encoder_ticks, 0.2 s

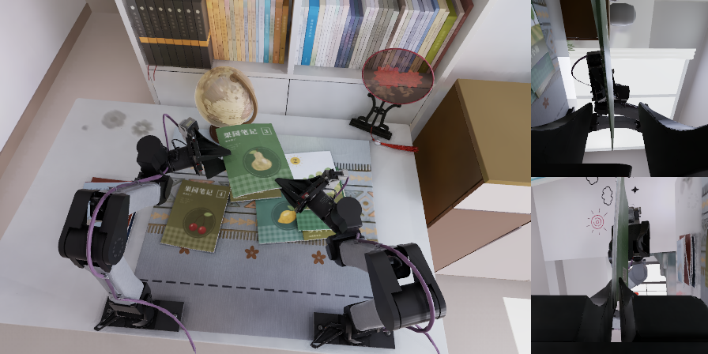R joints 17 87 23 72 -31 106, 315 -61 233, 66 74 11, -9 22 -97, 4. L joints -4 101 48 59 65 -98, 366 84 246, 36 -93 5, 1 6 100, 57. Camera -100 -35 966, 50 2 -87, 7 -100 2
2239,3041,2304,2864,1692,3250,4,2000,3196,2595,2724,2785,939,57

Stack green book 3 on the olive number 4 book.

2239,3041,2304,2864,1692,3249,0,2073,3127,2580,2676,2859,925,60
